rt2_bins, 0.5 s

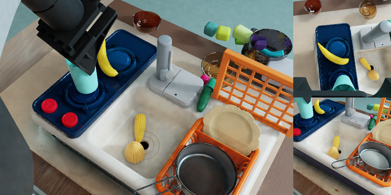R 252 156 139, 42 -9 -90, -13 -99 4, 45. Camera 17 -154 552, 48 34 -81, 58 -81 0

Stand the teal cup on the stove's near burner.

0 128 128 128 128 128 127 120
